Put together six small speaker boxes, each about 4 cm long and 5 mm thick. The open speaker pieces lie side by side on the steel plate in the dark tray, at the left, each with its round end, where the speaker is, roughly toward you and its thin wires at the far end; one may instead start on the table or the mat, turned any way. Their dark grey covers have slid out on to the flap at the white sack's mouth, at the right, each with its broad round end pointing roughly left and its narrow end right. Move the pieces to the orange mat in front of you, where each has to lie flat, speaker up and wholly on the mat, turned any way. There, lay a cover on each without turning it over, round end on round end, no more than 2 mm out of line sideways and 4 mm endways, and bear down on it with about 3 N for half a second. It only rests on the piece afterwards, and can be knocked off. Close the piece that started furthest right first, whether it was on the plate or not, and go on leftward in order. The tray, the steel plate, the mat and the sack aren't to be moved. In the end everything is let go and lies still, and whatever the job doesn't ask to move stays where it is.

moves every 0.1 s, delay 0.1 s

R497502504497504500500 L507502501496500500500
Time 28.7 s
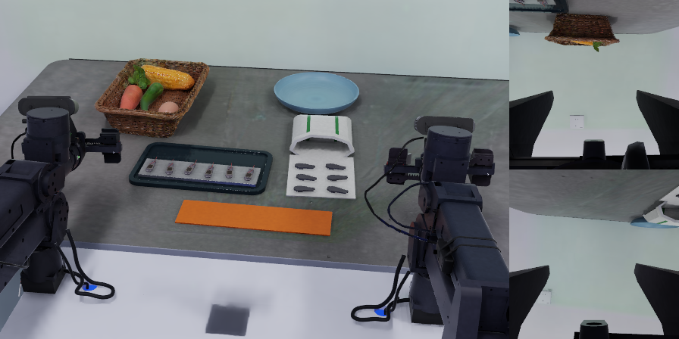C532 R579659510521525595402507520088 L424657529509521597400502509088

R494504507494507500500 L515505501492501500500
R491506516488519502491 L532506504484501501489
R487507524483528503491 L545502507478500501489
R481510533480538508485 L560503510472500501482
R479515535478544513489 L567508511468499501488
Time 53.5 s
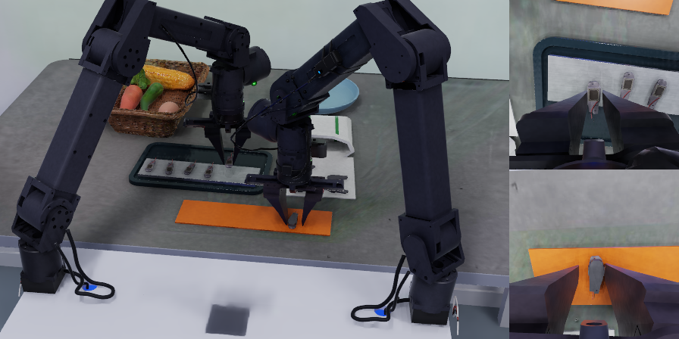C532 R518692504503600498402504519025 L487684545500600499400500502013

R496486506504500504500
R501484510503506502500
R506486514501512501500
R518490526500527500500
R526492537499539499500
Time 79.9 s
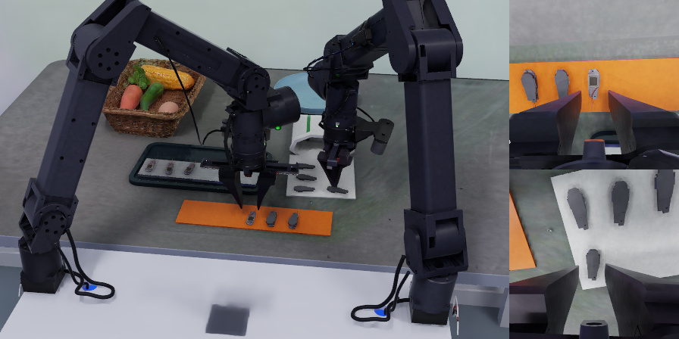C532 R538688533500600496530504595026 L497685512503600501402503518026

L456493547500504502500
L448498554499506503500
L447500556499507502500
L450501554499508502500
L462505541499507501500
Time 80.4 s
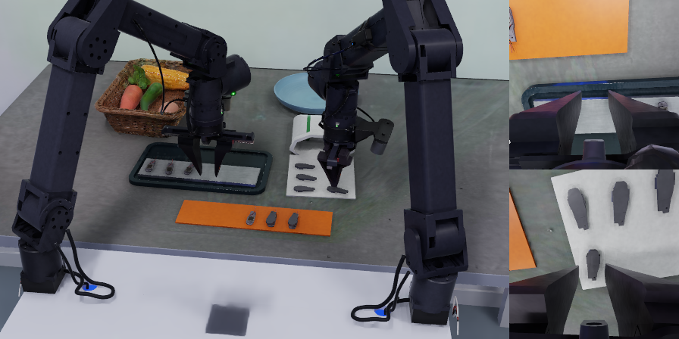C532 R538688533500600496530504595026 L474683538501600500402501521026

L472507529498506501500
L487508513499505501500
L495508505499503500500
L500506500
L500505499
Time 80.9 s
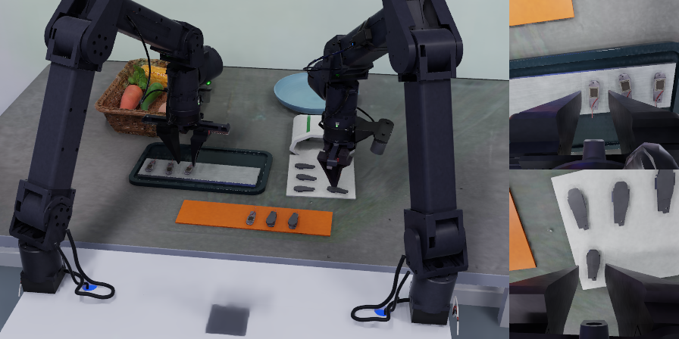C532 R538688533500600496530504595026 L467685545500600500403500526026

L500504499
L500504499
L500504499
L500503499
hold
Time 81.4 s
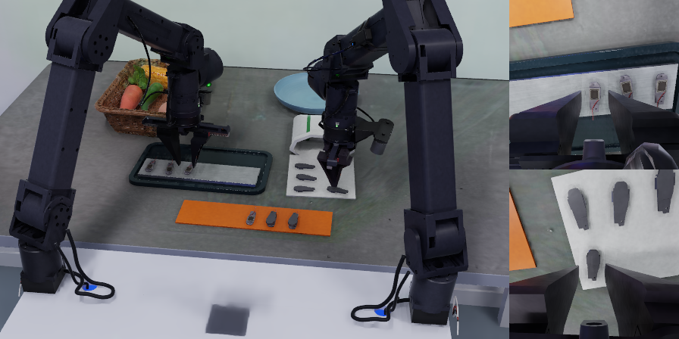C532 R538688533500600496530504595026 L467686545500600499404501526026

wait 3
R500503500 L500501504
R500505500 L501503507
R500510500 L501505507
R500515501 L501507504
R500513501 L501506502
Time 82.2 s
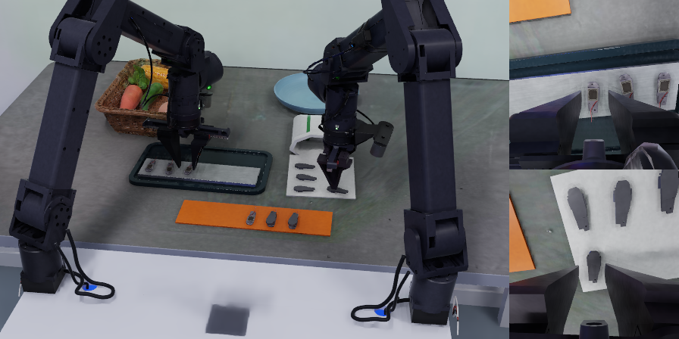C532 R538690533500600496530504595026 L467688547500600498403501526026

R500510502 L501506501
R501505502 L501503500
R501504501 L501502500
R501503501500500500492 L501502500500500500496
R501503501501500500492
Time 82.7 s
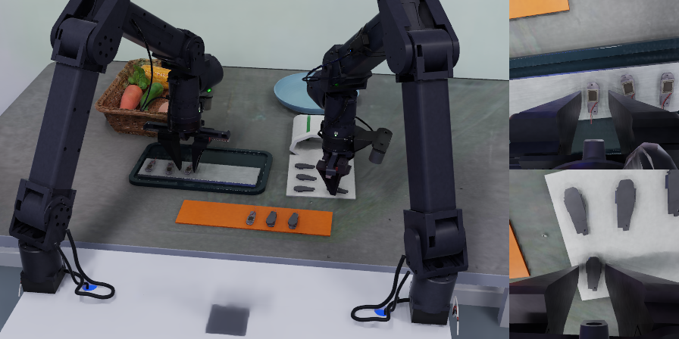C532 R538692533500600496530504595024 L467689547500600499404500526025

R501503500500500500488 L501502500500500500484
R501502499500500500492 L501502500500500500486
R501502498499499500492 L500502500500500500492
R500502498499499500494 L500502499500500500495
R500496500501500501495 L501496501502500499500
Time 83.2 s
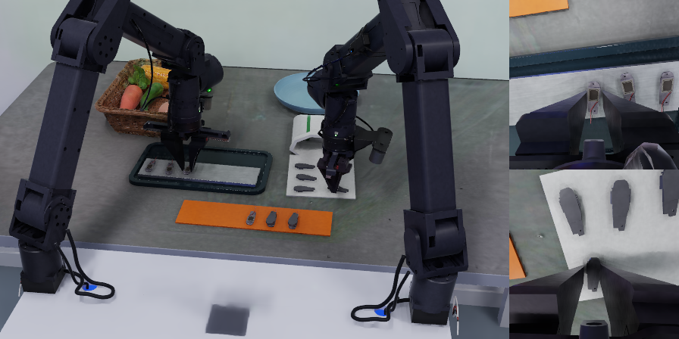C532 R538692534500600498530502595015 L467689547500600499404500526013

R500490502503500501495 L502490503503500498500
R497486500502497501504 L502487502501500500505
R494482501503493500500 L502485502499500501500
R482482493502480500500 L500485501
R472483487502468500500 L499488500
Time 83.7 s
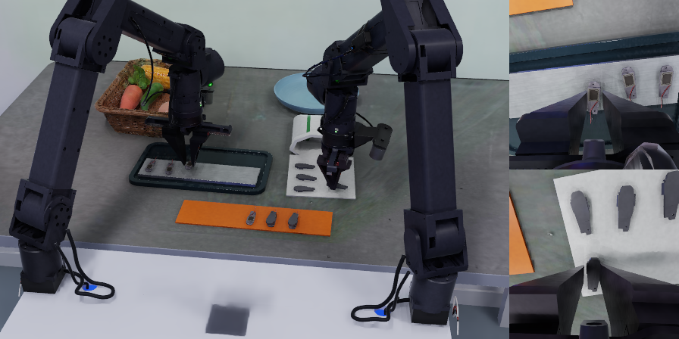C532 R536689531499600498520502598015 L468686548501600500404501527013

R459489479502453499500 L498492499
R452493474502444499500 L499493501
R448495471502439499500 L499495501
R449496472502437499500 L500495501
R450497474503439500500 L500495502
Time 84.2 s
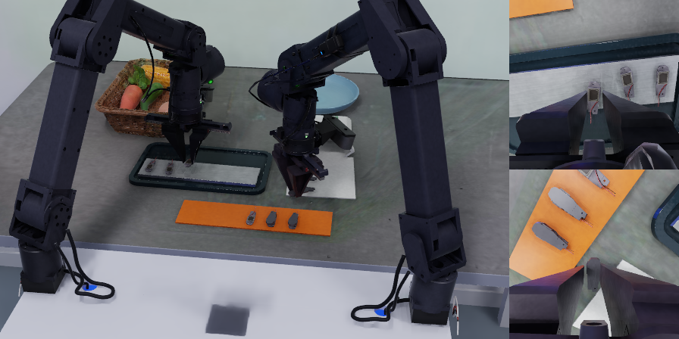C532 R516686519501600498448502585015 L467685547500600498404501527013

R451497475503441500500 L499495501
R461497481503453501500 L499495501
R470497487502464501500 L499497501
R483500495502479501500 L500498501
R491504501503490501500
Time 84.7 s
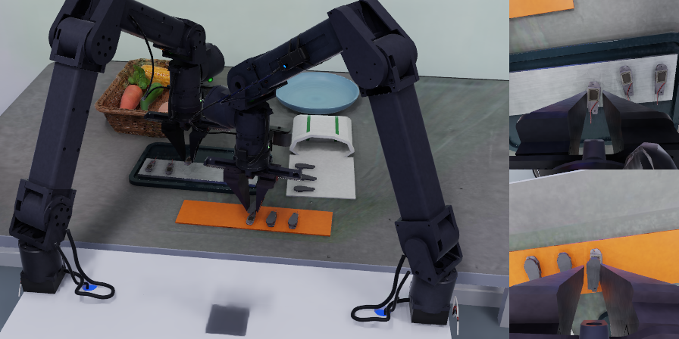C532 R498687507501600499403501524015 L467684547500600499404501527013

R496505504503497501500
R495504505503499501500
R497503506502499500500
R499503506
R499500507
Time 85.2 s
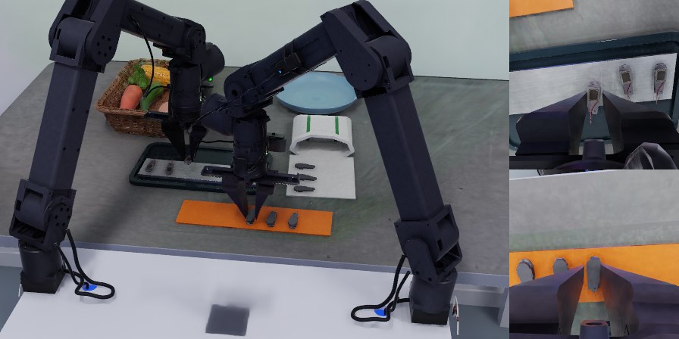C532 R499690506502600498402503521015 L467684548500600499404500527013

R498498507
R497498507
R497497506
R497497506
R498497505
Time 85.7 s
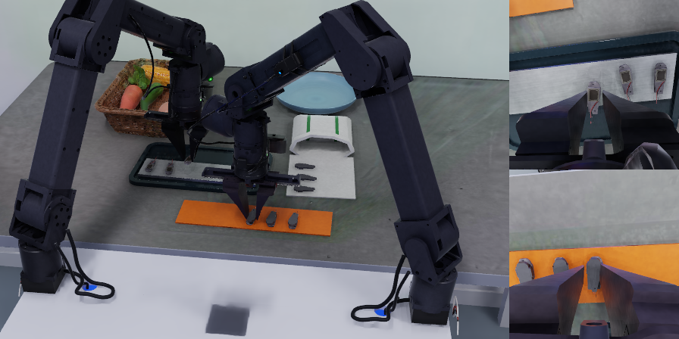C532 R499691507502600498402503521015 L467684548500600499404500527013

R498498504
R499498502
R499498501
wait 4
R499500497
R498501495
R498501495
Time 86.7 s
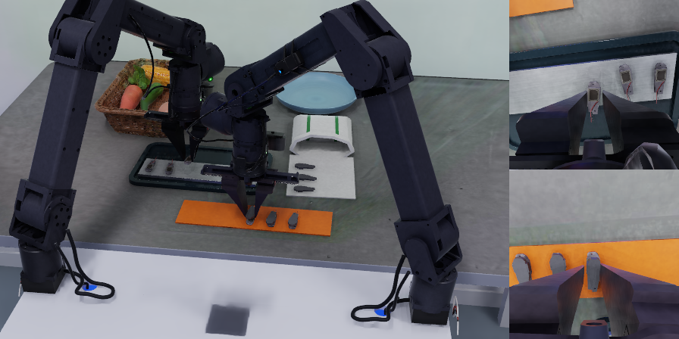C532 R498690507502600500402502520015 L467684548500600499404500527013

R499501498
R501501501
R502501502
R502501502
R502502501
R501502500499501499500
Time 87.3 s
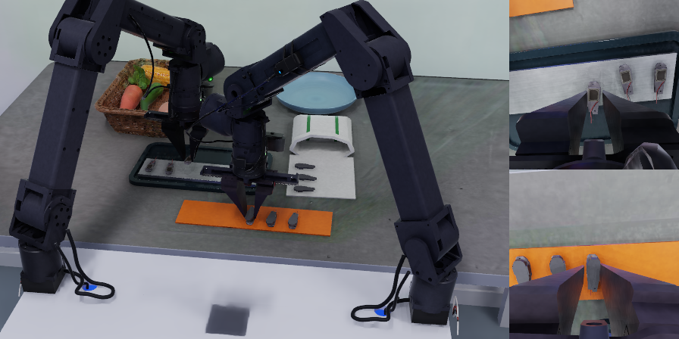C532 R498690507502600500402502521015 L467684548500600499404500527013

R501503499
R502503499
R503505498
R503505498
R502505498
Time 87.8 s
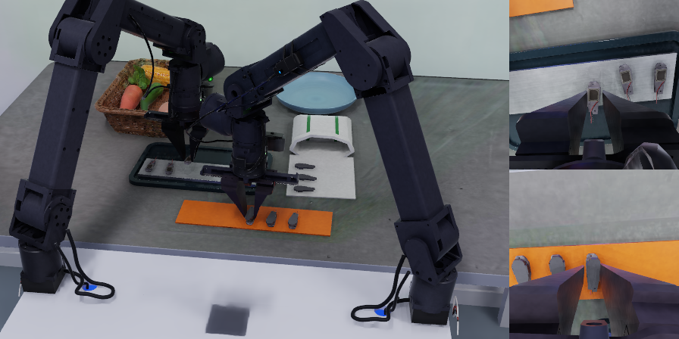C532 R498690507502600500402502521015 L467684548500600499404500527013

R502505499499501499500
R502506499
R502505499
R502504499499501499500
R501504499
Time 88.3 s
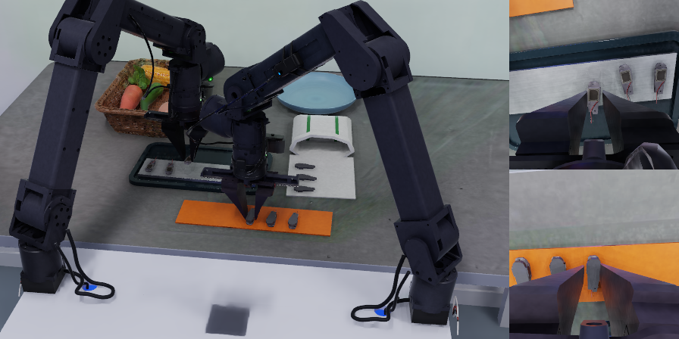C532 R498691507502600500402502521015 L467684548500600499404500527013

R501504499
R501502499
hold
hold
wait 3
R501501499499500499514
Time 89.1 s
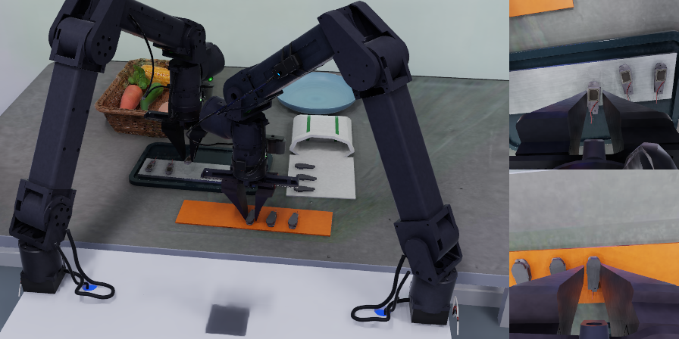C532 R498691507503600499402503522015 L467684548500600499404500527013

R501501499499500499513
R500500500500500500509
R499498501
R498492502501500502500
R496486504503500503500
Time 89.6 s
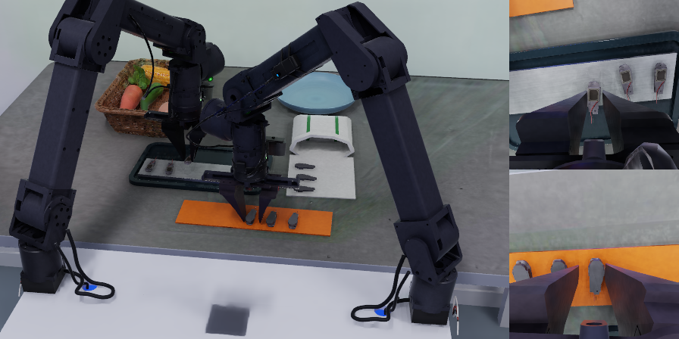C532 R499692507504600499403504522025 L467684548500600499404500527013

R499484508502504503500
R503486513501509502500
R514489524500521500500
R522489535500532500500
R529493548499544499500
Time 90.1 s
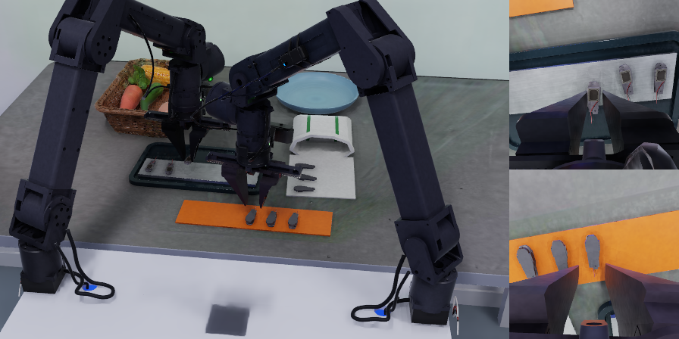C532 R501686516500600501410500544025 L467684548500600499404500527013

R534498554498551499500
R537501557498554499500 L503500494
R538500557498555499500 L506500489
R535500551498551499500 L514501474499498500500
R531500544498546499500 L521502462499497500500
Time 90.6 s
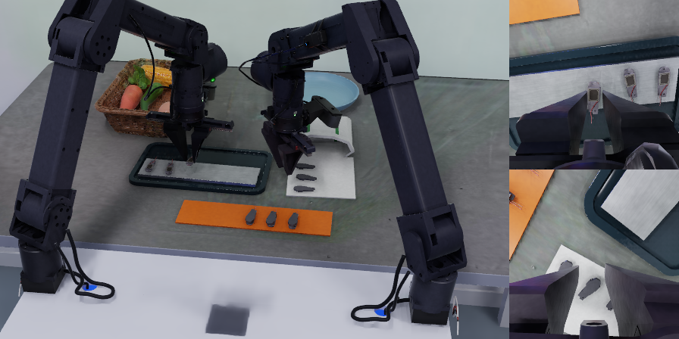C532 R517685545500600499472501596025 L470683543500600499404500527013

R522503530498534499500 L529501448500496500500
R516505520498524499500 L533501442500495500500
R507506507497512499500 L532503444500494500500
R503505501498505499500 L529505449501493500500
R501503498 L520511463501493500500
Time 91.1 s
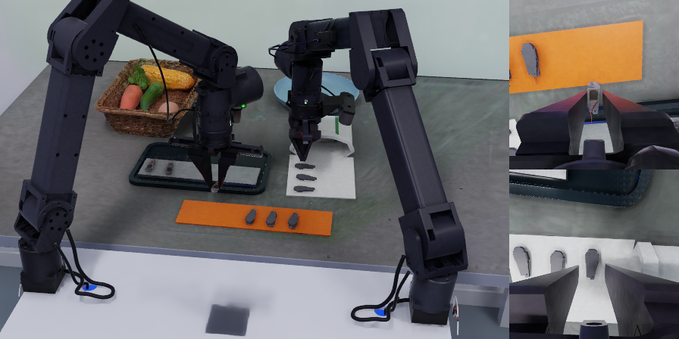C532 R524687555500600497506503600025 L485684517500600498403500523013

R500501499 L514515474501495500500
L505518489501496500500
R500501498 L501520497
R501501498 L499517501
R500501498 L499512501
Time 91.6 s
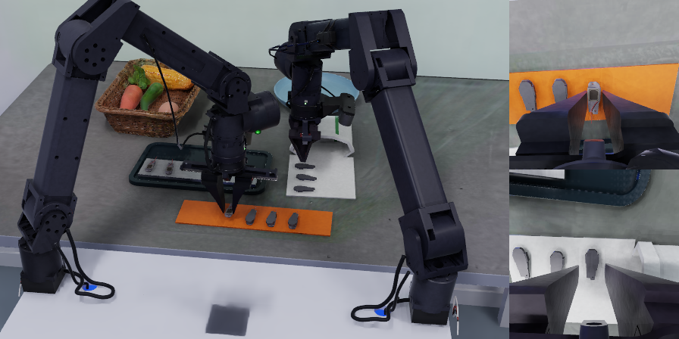C532 R524687555500600497507503600025 L489690510500600499402501519013

L498507501500499501514
L497504501500500501514
L499497502501500499509
L501491503502500498500
L498487505
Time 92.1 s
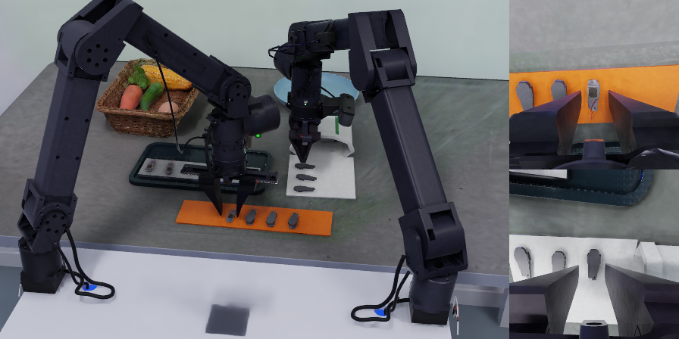C532 R524687554500600496507504600025 L489690511502600500402502519026

L494487506501499500500
L482487518500497501500
L471488530500495501500
L456493545499494502500
L448498552499494502500
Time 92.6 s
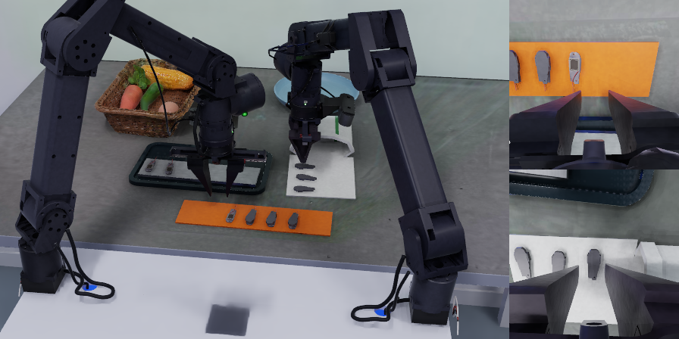C532 R524687554500600496507504600025 L480684522502600501401502511026

L446500554498494502500
L449502551498494502500
L462505538498496501500
L472507527498498501500
L487508512
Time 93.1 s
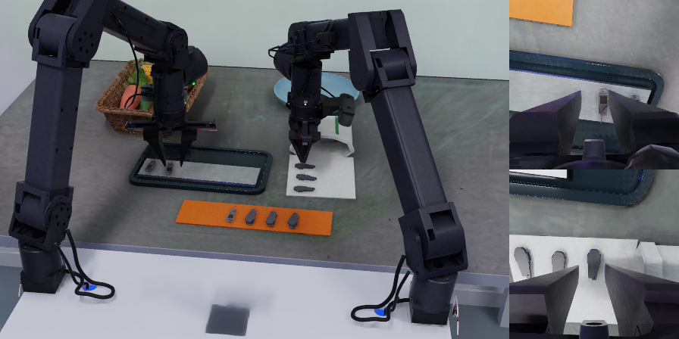C532 R524687554500600496507504600025 L459684543500600501400500499026

L495509504
L500506500
L500505499
L500504499
L500504499
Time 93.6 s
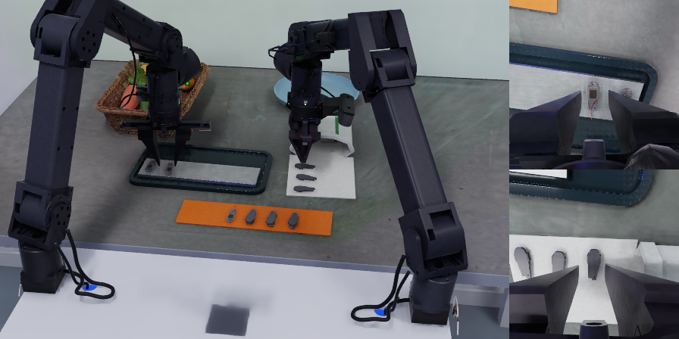C532 R524687554500600496507504600025 L457685545500600500400500500026

L500504499
L500504499
L499503499
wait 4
R500502500 L500501504
R500505500 L499502509
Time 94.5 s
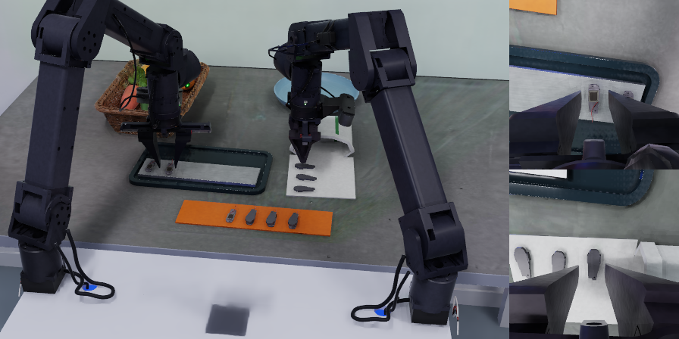C532 R524688554500600496507504600025 L457686545500600499400500500026

R500510501 L499505508
R499514502 L500507505
R500512502 L501507502
R500509502 L501506500
R500504503 L500503500
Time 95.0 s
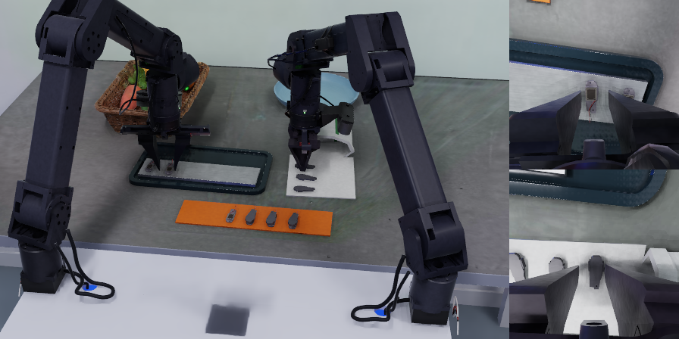C532 R524692554501600495507505600025 L457689547500600499400500500026

R500502503 L500503500
R501502502501500500492 L501503500500500499496
R501502502501500500492 L501503500
R500502501500500500488 L500503500500500500484
R500502500500500501492 L500503500500500500486
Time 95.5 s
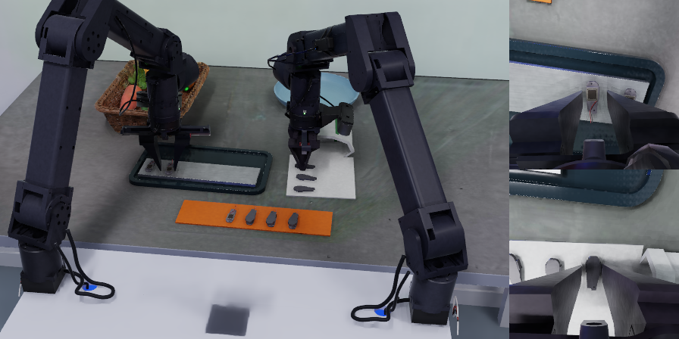C532 R524692555501600497507503600017 L457689548501600499400501500017

R500502499499500501492 L500503500500500500492
R500502498499500501494 L499503500
R500496500500500501495 L500497501502500500500
R499489502502500501495 L502491503503500499500
R498485500502499501504 L501488503501500500505
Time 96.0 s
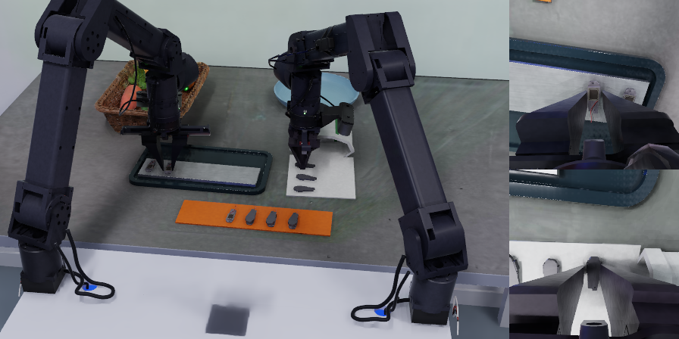C532 R524692555500600497507503600015 L457689548501600500400501500013

R497481499501498501500 L500486502499500501500
R488478488501487501500 L500486501
R479477476501477500500 L499488500
R464482460502462500500 L499491500
R455489450502452500500 L500494501
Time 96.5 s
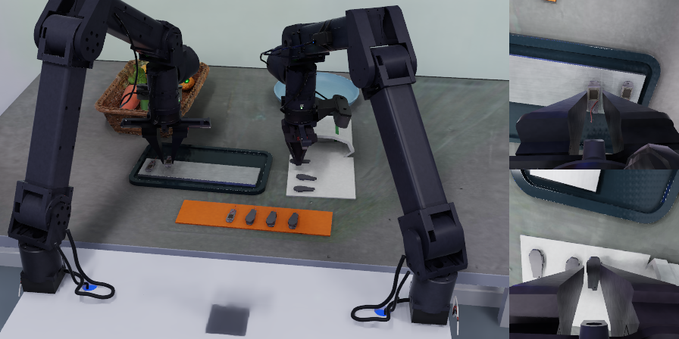C532 R517686545501600497482503598015 L457685548500600499400500500013

R450494445502445501500 L500495501
R448494445503442501500 L500495501
R450493447503444502500 L500495501
R452492449503446502500 L500495501
R462494462503457502500 L500496502
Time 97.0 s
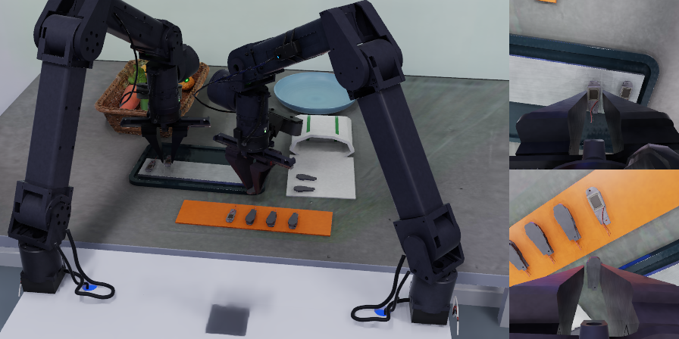C532 R497686519503600498417504556015 L457685548500600499400500500013

R471496472503467502500 L500497501
R483501487502482503500
R492505498502492502500
R495505503502498502500
R496504504
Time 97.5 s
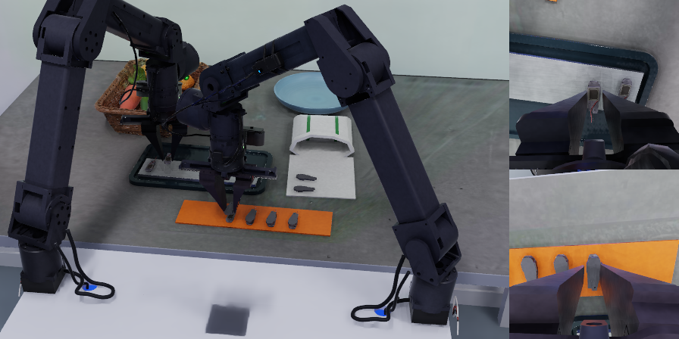C532 R489688508503600499402503522015 L457684548500600499400500500013

R499503505
R500503505501499501500
R499500504
R497498504
R496496503
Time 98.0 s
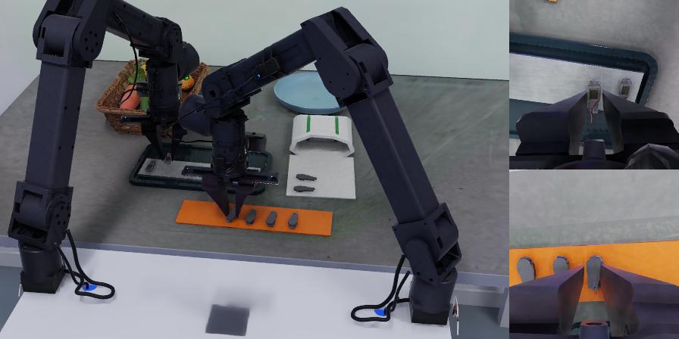C532 R490691509503600498402503522015 L457684548500600499400500500013

R496496503
R497496503
R497496503
R497496503
R498496502
R499497501
R499498501
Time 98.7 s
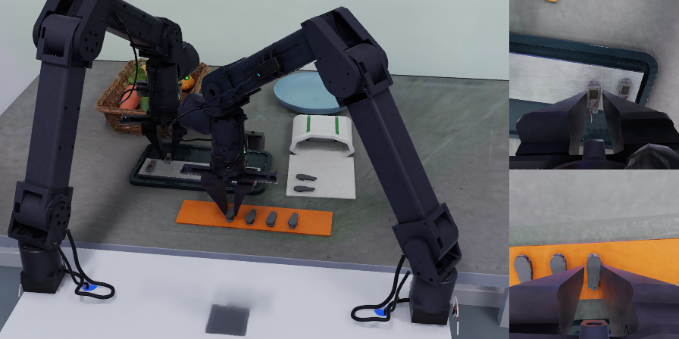C532 R489690510502600499402502521015 L457684548500600499400500500013

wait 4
R501501499
hold
R501502499
R500502500500500499500
R500502500
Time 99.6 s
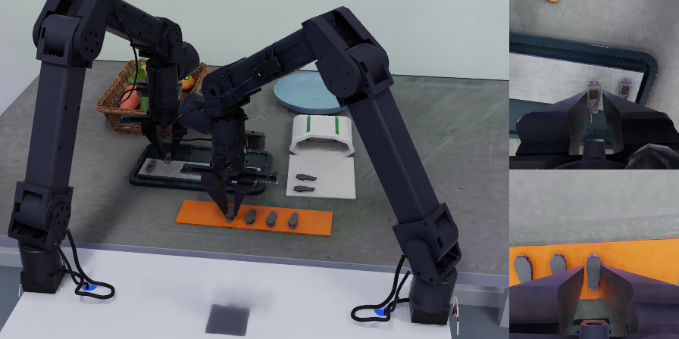C532 R489690509502600500402502521015 L457684548500600499400500500013

R501503499
R502504499
R503505499
R502505499499500498500
R502505499
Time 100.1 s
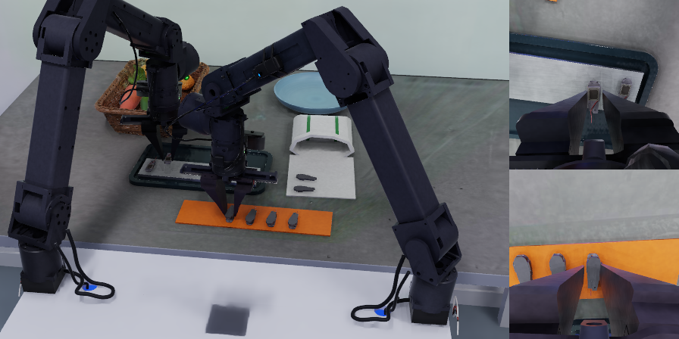C532 R489691509502600500402502521015 L457684548500600499400500500013

R502504499
R502503499
R502503499
R502503499
R501503499
R501502499
R501502499
R501502499
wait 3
R500497501500501501500
R499493502501501502500
R499494501
R499494501
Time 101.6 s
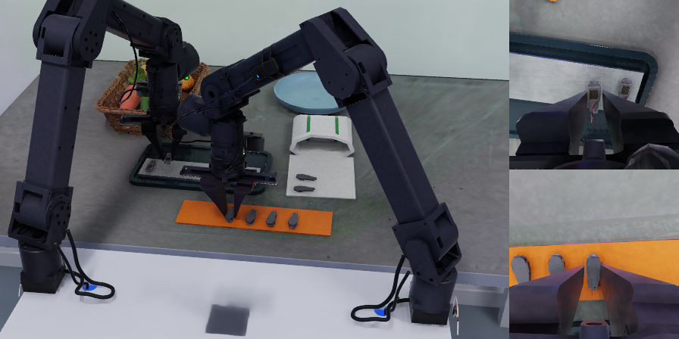C532 R489691509503600500402503521015 L457684548500600499400500500013

R499495501
R499497501500501501500
R499497501
R499497501
R499498501
R499499501499501500500
R500499500
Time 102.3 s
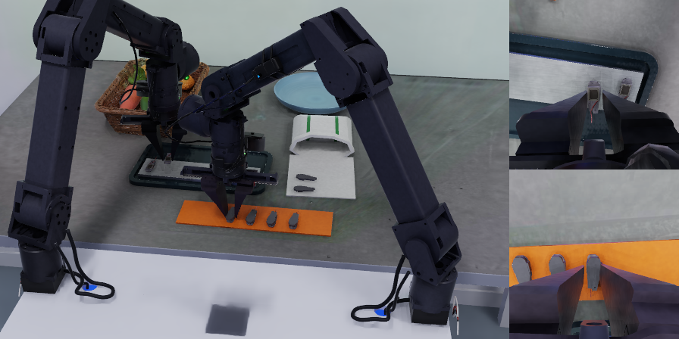C532 R489691509503600499402503521015 L457684548500600499400500500013

R500500500
hold
R500501500
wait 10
R501501499499500500514
R501500499499500500513
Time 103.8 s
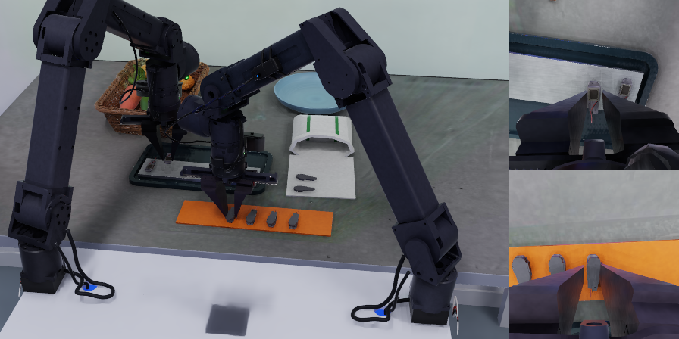C532 R489692509503600499402503521018 L457684548500600499400500500013

R500499500500500500509
R498498501
R496492502501500503500
R496486504502501504500
R499482506502504503500
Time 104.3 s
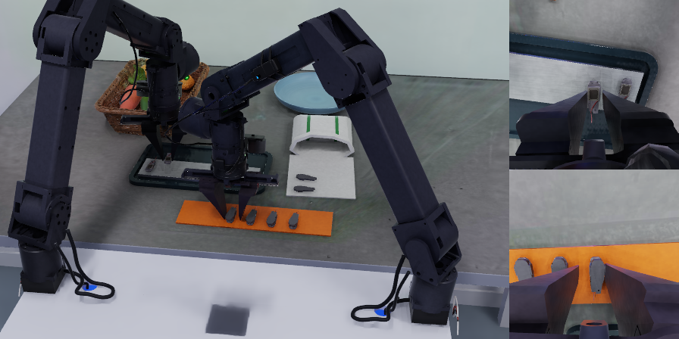C532 R490691509503600499402503521025 L457684548500600499400500500013

R503482508502507502500
R515484516501520500500
R524485524500531500500
R537489536500546500500 L503500495500501500500
R544493542500556499500 L507500489
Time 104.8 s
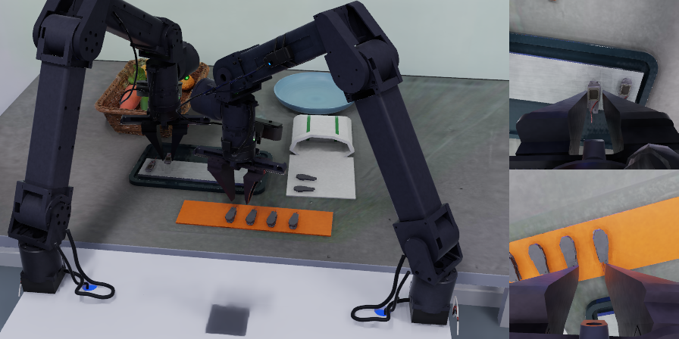C532 R497685517501600499416502554025 L457684548500600499400500500013

R547495544500561499500 L516501473499504500500
R547496544500561499500 L522502462499505500500
R545498540500558499500 L530502450500507500500
R542500537499555499500 L535501443500507500500
R532503528499543499500 L534503444500507500500
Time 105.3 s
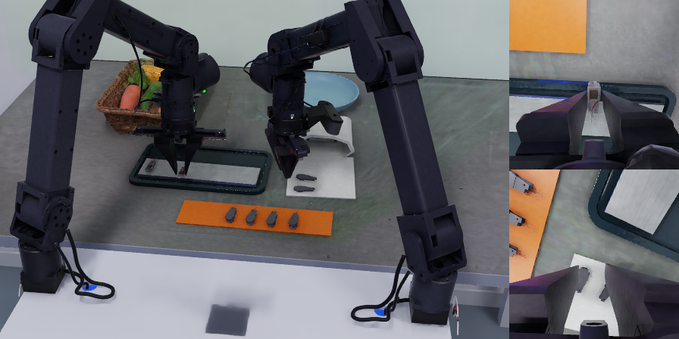C532 R518684539500600497493503600025 L469683529500600499401500512013

R524506520499532499500 L531505449500506500500
R512507508499517499500 L521510463501503500500
R505507503499508499500 L515514474501502500500
R501504501 L507517488
L503519496
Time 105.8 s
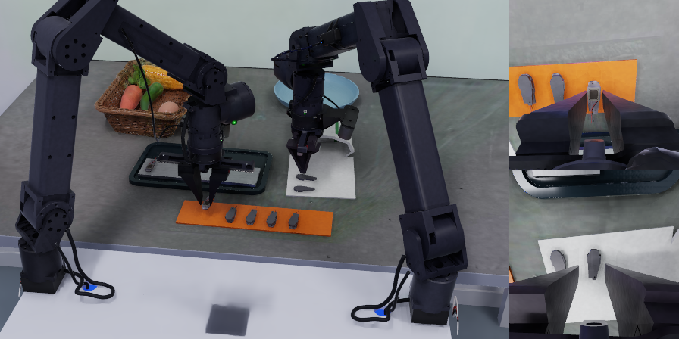C532 R524687544500600496521504598025 L479687512500600499402500519013

L499516500
L499512501
L499506501500499500514
L498504500500499500514
L500497501501500499509
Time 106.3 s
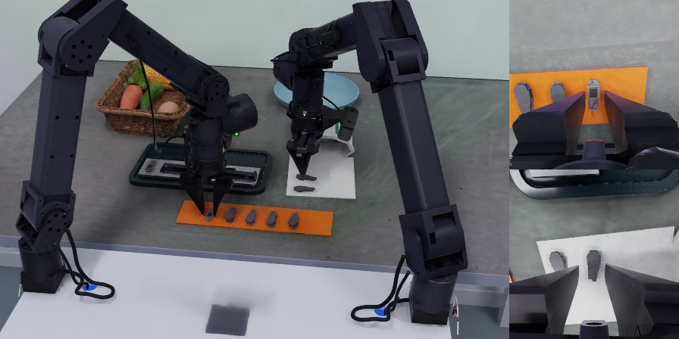C532 R524688544500600496522504598025 L479691512500600499402501519025

L502490502503500497500
L500487504502500497500
L497489504
L487490512
L479487520499500501500
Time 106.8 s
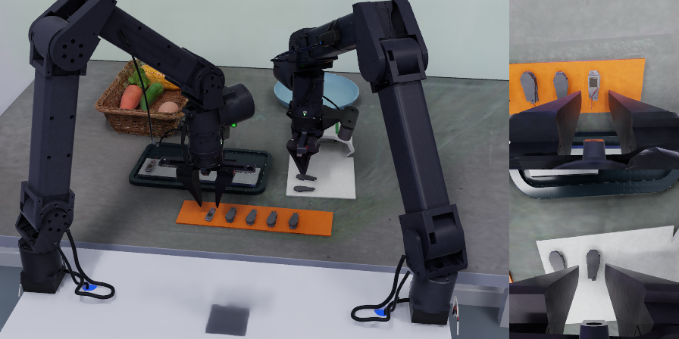C532 R524688544500600496522504598025 L478686514503600502402503518026

L467491533
L460496541499500502500
L454499546
L453501548498502501500
L457502544497503501500
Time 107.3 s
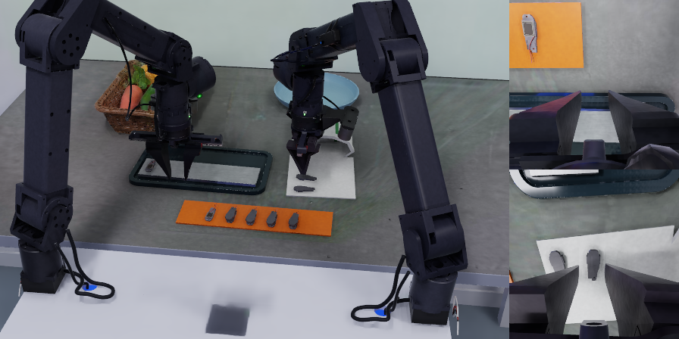C532 R524688544500600496522504598025 L459683535501600501401501514026

L462502539497503501500
L474505526498503500500
L482508517
L493509507
L499508503
